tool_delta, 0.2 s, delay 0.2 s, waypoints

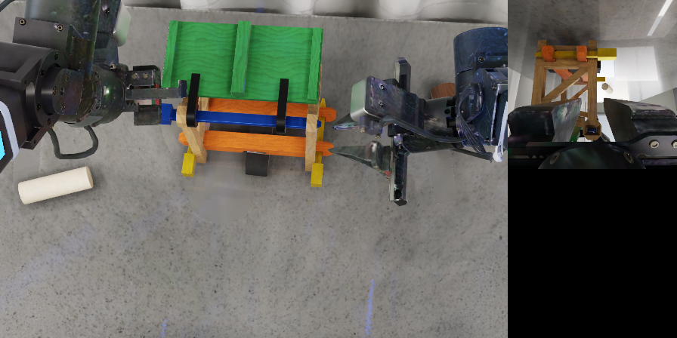R 103 718 305, -83 55 10, -12 1 -99, 29. L -129 661 324, 27 89 37, -96 25 9, 30. Camera 834, 0 94 35, 100 0 0

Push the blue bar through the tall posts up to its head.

R501501513499499500501 L506527514511497498499
